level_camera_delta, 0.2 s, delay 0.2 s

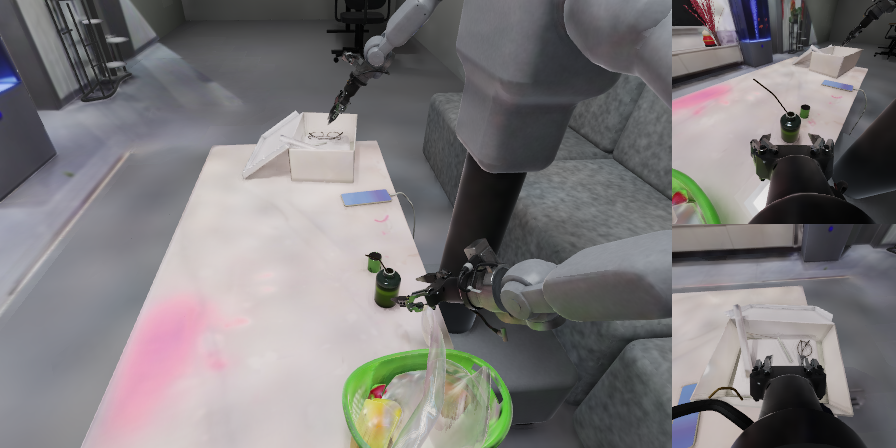R -23 554 1381, -56 83 -4, -2 3 100, 54. L 159 626 581, -54 61 58, 73 0 68, 87. Camera 713, 0 61 80, 100 0 0

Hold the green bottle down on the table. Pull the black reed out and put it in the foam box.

R489486451495490504491 L500500500500500500501
